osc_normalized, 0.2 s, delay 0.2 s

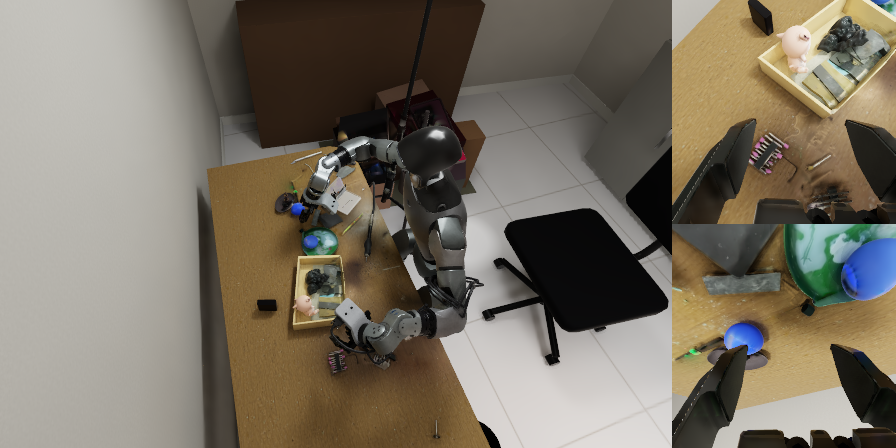R 328 -185 77, 28 -10 -95, 43 90 3, 67. L 284 249 132, 41 -55 -72, -80 -60 1, 72. Camera 378 626 1079, -11 -59 -80, -98 17 1

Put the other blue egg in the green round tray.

[0.019, -0.059, -0.029, -0.020, -0.012, -0.058, -0.72, 0.000, 0.000, 0.000, 0.000, 0.000, 0.000, -0.77]
